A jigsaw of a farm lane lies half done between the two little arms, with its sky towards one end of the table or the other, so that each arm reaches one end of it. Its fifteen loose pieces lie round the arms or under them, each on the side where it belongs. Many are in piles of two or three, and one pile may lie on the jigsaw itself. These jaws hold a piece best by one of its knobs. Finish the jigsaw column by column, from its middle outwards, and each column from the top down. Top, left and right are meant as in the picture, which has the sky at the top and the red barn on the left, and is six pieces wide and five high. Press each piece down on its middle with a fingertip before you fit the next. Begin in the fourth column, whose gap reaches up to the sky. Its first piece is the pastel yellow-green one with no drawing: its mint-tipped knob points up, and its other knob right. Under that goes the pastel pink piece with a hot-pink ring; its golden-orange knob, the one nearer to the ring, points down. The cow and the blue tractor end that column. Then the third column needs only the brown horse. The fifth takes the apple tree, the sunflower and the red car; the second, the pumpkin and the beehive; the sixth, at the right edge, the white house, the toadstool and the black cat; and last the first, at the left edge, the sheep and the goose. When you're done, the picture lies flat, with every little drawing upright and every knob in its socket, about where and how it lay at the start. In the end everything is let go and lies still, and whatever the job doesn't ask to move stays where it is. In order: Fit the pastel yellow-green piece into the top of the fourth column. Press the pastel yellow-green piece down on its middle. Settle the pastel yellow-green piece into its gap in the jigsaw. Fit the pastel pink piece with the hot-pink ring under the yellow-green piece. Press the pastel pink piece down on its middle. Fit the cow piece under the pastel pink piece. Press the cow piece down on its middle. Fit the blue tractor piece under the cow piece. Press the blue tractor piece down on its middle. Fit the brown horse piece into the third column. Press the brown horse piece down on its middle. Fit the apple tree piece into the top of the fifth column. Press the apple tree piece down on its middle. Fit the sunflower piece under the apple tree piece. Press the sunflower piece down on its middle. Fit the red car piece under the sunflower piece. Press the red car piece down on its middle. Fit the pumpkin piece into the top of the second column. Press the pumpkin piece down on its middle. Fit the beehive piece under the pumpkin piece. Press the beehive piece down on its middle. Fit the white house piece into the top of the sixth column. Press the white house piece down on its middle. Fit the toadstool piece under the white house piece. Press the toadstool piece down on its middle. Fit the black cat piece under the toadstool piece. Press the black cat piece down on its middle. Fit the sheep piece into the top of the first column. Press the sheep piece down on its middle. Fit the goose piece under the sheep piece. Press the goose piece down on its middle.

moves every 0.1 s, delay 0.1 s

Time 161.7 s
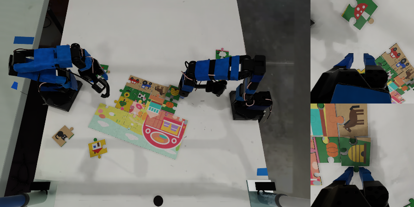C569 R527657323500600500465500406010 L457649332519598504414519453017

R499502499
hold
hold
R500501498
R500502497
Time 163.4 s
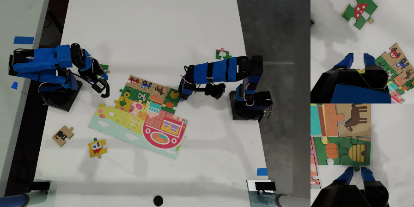C569 R528660322500600500465500406019 L457649332519598504414519453017

hold
hold
hold
R498496499500499500500
R497493498500498500500
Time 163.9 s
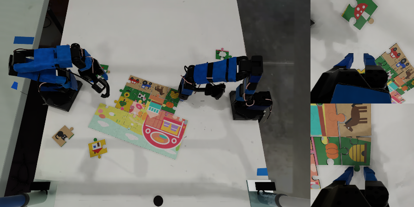C569 R527660322500600500465500406018 L457649332519598504414519453017

R495490502501492502500
R493489506501487504500
R485493509503476507500
R479498511505469509500
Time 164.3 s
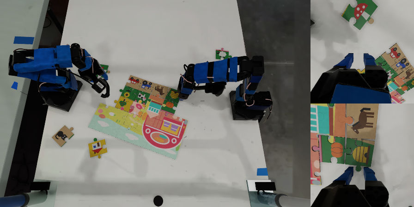C569 R524657323495600501485500401018 L457649332519598504414519453017

R480499511506470510500
R483499511507473509500
R489503508505481506500
R494507505504488504500
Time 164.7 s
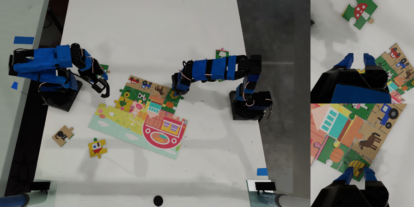C569 R517657327483598504522508403018 L457649332519598504414519453017

R501509502502494502500
R506510501
R506507501
R505505502
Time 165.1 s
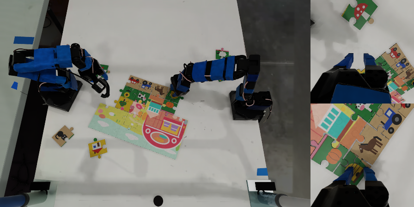C569 R517659327479598505527511404018 L457649332519598504414519453017

R505505501
R504504501
R498493502
R492481504
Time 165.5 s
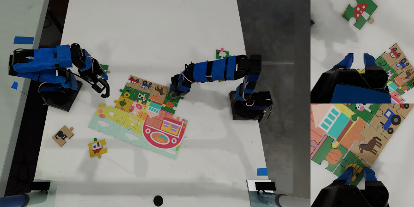C569 R517659327478597505527511404018 L457649332519598504414519453017

R493484503
R497494502
hold
hold
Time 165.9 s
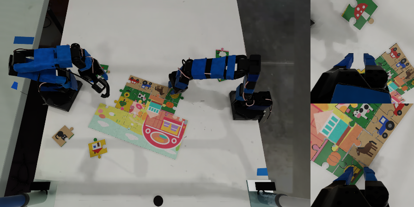C569 R515655327479598505526511404018 L457649332519598504414519453017

hold
hold
hold
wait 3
R499493501 L506500494499502501515
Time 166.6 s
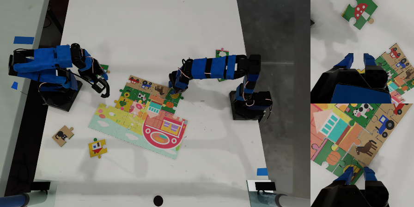C569 R515655328479598505527511404018 L457649332519598504414519453017

R497488502 L511499489498503501515
R503485503501496500500 L516502477497504502511
R511485504502492500500 L518504469496505503500
R518489507504487499500 L515507456496508505500
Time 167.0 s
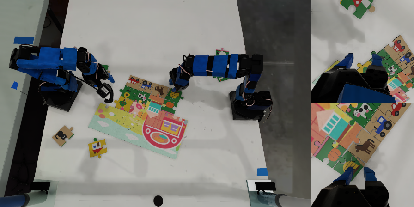C569 R517650329480598506533512406018 L461650325514599499411512456032

R523495509505482498500 L514508446497508505500
R529499509507478498500 L504506441498508506500
R533501507507476497500 L496503440500507506500
R534502505507477497500 L489501444501507505500
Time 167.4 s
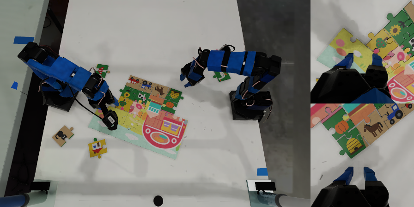C569 R527649331483598507558516420018 L463653305506600496407504463032

R532501503507478498500 L485501450502506504500
R528501501506480498500 L485501462502504503500
R525501499505482498500 L486501471502503502500
R521502498505485498500 L490504481
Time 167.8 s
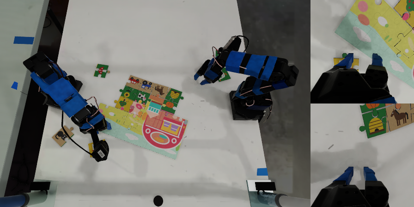C569 R541648332482598511582521447018 L457654286500600498405500469032

R519502498503487497500 L493506486
R515501498503490497500 L493507493500503500500
R512501498502492498500 L491508495499504500500
R508501498501495499500 L492509498500503500500
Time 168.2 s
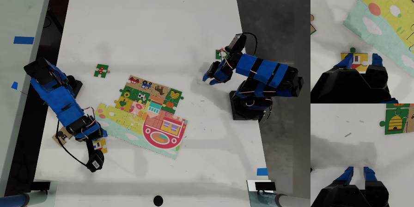C569 R547649331483598513590520462018 L455656282500600499404500472032

R505501499501497499500 L493510500
R502500499 L496507500
L497503500
L498501498
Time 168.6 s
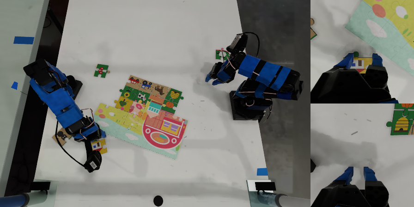C569 R548649331484598513591520465018 L453658283500600499404500473032

L498501498
L498501499
L498501499
hold
hold
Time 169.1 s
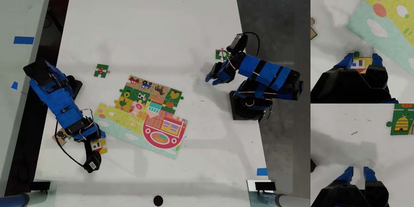C569 R548649331484598513591520465018 L453658282500600499404500473032

hold
hold
L499502501500500500495
L498505502500500500495
L498507502501499500489
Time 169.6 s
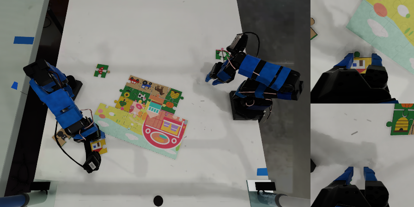C569 R548649331484598513591520465018 L453659282500600498404500473028

L498508502501500500489
L499504501500500500489
L499502502501500500489
L498502503502500501491
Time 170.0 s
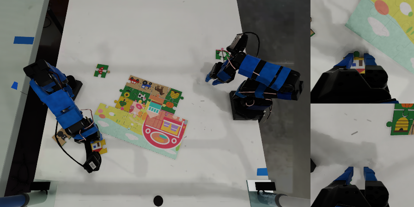C569 R548649331484598513591520465018 L453660282502600496404501473014

L498502503502501501492
L498502502501501501494
L498502502501500501495
L498502502501500501495
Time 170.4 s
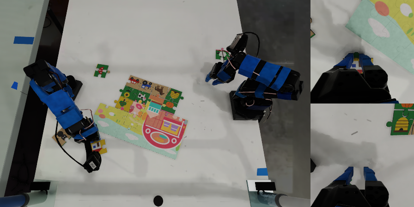C569 R548649331484598513591520465018 L453660282502600496404500473010

L498501502501500501505
L499501502
L499501502
L499501502
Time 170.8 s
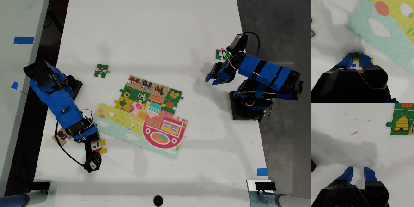C569 R548649331484598513591520465018 L453660282502600496404500473010

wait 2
L502492500500500500509
L505483500
L512478508500504500500
L521476513497509498500
L528483525496512497500
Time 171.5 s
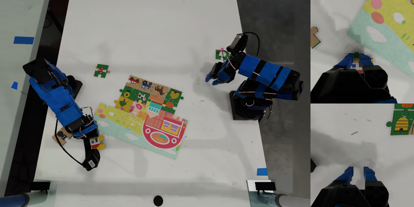C569 R548649331484598513591520465018 L454656287497600503402498480010

L529491534496516497500
L524495542498517498500
L520495544498518498500
L515495543498517497500
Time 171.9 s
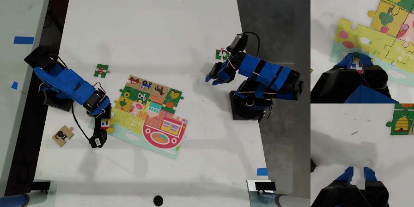C569 R548649331484598513591520465018 L463654304495600502400495509010

L510495542498516496500
L506495536498514496500
L503495531499512496500
L502501524499508496500
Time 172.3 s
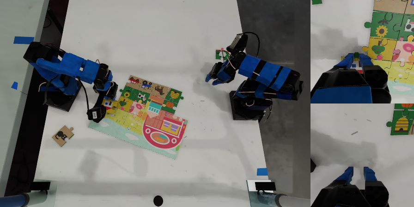C569 R548649331484598513591520465018 L464654319495600500405495532010

L501507520500503496500
L502507513500500497500
L504506508500498497500
L505503504500498497500
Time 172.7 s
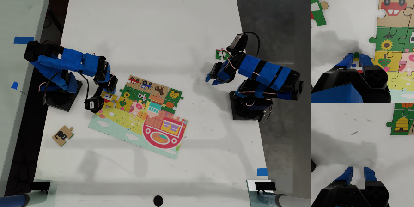C569 R548649331484598513591520465018 L464658323497600500406497535010

L505499503500499497500
L506497503500499497500
L506497502500499496500
L506497502500499496500
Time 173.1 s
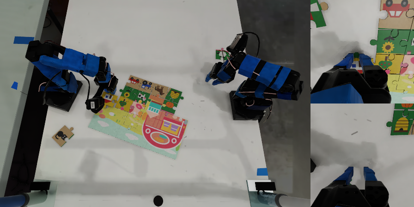C569 R548649331484598513591520465018 L463658324497600500406497534010

L506497503500499497500
L505497502
L504497501
L502499500
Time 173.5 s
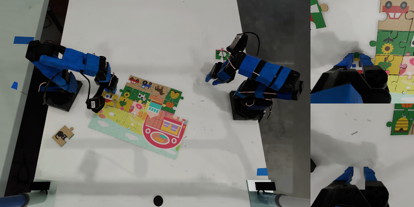C569 R548649331484598513591520465018 L464658324498600500406498534010

hold
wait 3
L500502501
L499505501
L499506501
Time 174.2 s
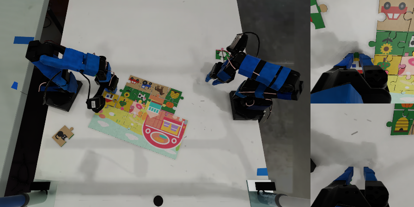C569 R548649331484598513591520465018 L465658324500600500406500533010

L498506500
L497504500
L498502500
L498502500
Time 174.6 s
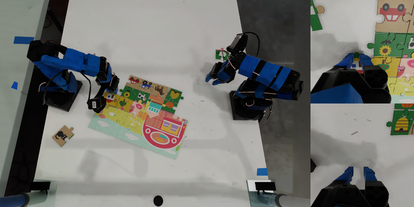C569 R548649331484598513591520465018 L465659324500600500406500533010

L498502500
L499501500
hold
hold
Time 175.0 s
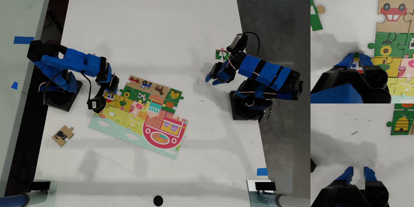C569 R548649331484598513591520465018 L465659324500600500406500534010

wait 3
L502499500500498500500
L502499500
hold
hold
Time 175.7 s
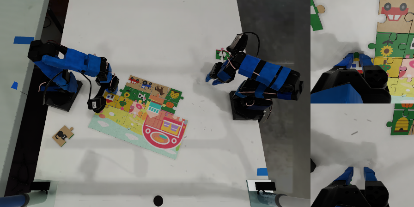C569 R548649331484598513591520465018 L465660324499600500406499534010

hold
L501500500500500500514
L501500500500500500507
hold
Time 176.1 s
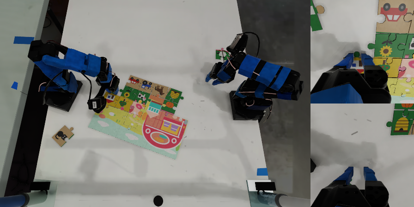C569 R548649331484598513591520465018 L465660324499600500406500534019

hold
hold
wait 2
L497498501
L494497501
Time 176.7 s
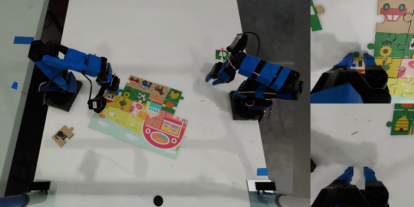C569 R548649331484598513591520465018 L465660324498600500406499534017

L498493495500504497500
L501491488500509496500
L504494481500515494500
L505498475500518492500
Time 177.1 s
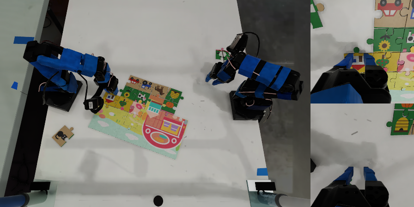C569 R548649331484598513591520465018 L465657321503600500409503541017

L503504482499512493500
L500507490499507495500
L495509496500504498500
L492509498
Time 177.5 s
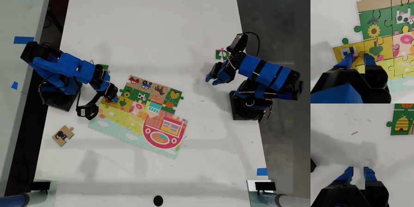C569 R548649331484598513591520465018 L465659316510599498415510552017

L493507499
L494507499
L494506499
L494506499
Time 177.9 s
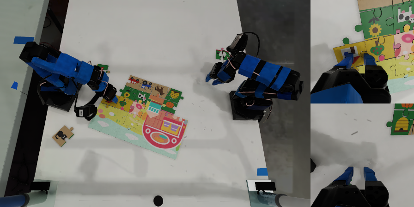C569 R548649331484598513591520465018 L465659316513599498415513551017

L501494498
L507483498
L506486498
L506494498
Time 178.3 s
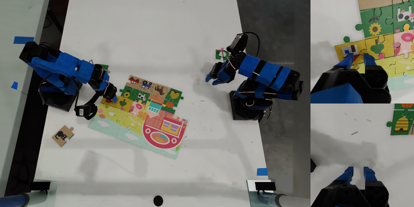C569 R548649331484598513591520465018 L466656316510599498415509552017

hold
hold
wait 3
L501493502500496500515
L502487506499491500515
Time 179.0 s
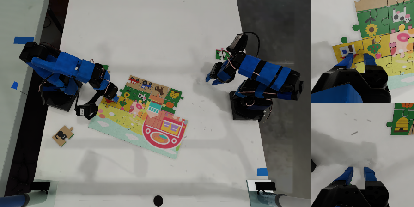C569 R548649331484598513591520465018 L466656316508600498415508552021

L502491515499479500511
L501498522498467501500
L499500529498457502500
L498500533497450502500
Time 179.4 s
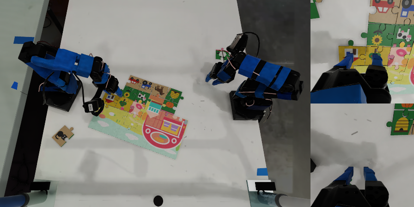C569 R548649331484598513591520465018 L466653323508600500401508513032

L496500534497447503500
L493500534497447503500
L491501533497448503500
L489501531497449503500
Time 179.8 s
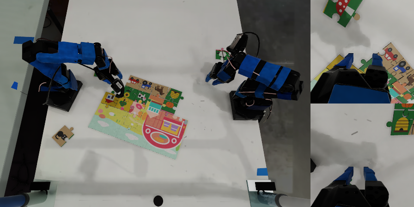C569 R548649331484598513591520465018 L464653337505600501420504440032

L487501528498453503500
L487501524498458502500
L487508518498467502500
L487514514499474502500
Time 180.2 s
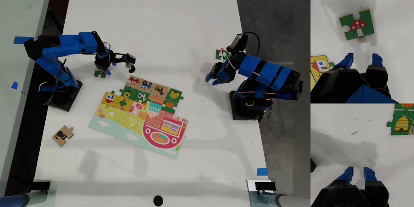C569 R548649331484598513591520465018 L460654346501600500467500406032

L490515508499484501500
L491513502499493501500
L495508501500497501500
L496504501
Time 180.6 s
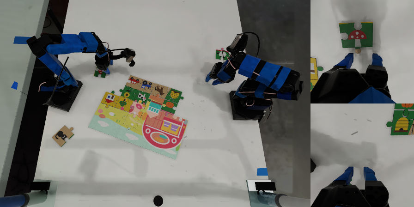C569 R548649331484598513591520465018 L457658348501600500479500402032

L498501501
hold
L498501501
L498501501
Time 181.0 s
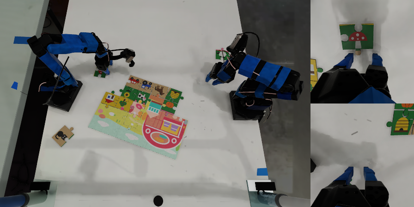C569 R548649331484598513591520465018 L457658349501600500480500402032

hold
hold
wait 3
L499503500500499500495
L499505500500498500495
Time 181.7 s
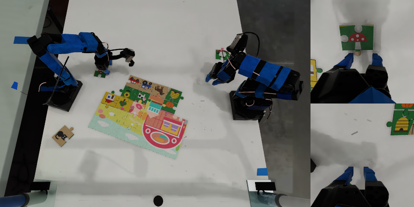C569 R548649331484598513591520465018 L457659349501600500481500402031

L498507499500499501489
L499507499500500500489
L499503499500500500489
L499501498499501501489
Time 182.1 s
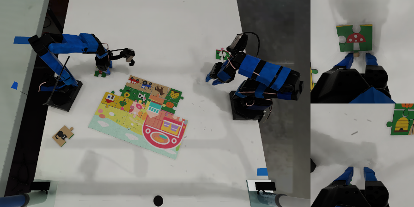C569 R548649331484598513591520465018 L458660350504600502483503402018

L497502497499501502491
L498502497499501501492
L499501497499501501494
L499501498499501501495
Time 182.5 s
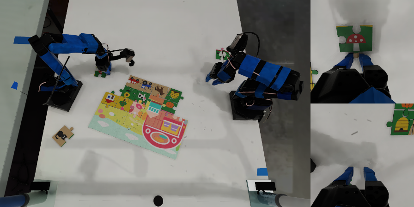C569 R548649331484598513591520465018 L457660350503600501483502402009

L499501498499501501495
L498501498499500501505
L499501498
hold
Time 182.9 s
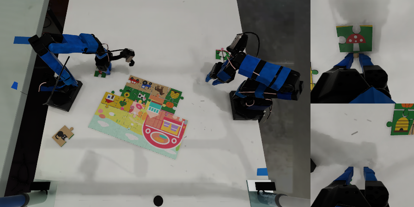C569 R548649331484598513591520465018 L457660350503600501483502401009

L498501499
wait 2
L501493499500500500509
L504485500
L508480500500490499500
L514477500503481497500
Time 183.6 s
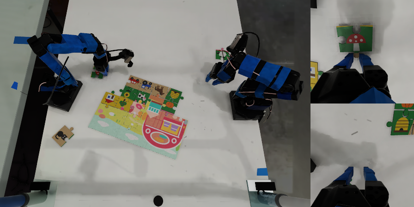C569 R548649331484598513591520465018 L455658348498600497491497400010

L515484496503473497500
L514491493503466497500
L514494492502462497500
L514495492502461498500
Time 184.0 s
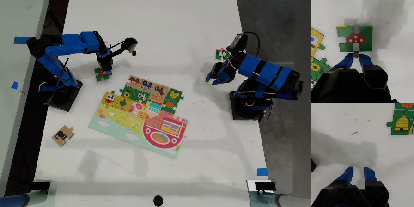C569 R548649331484598513591520465018 L460654344500600499540499408010

L514496492501462498500
L513497493502463498500
L512497494502467498500
L511497494501472498500
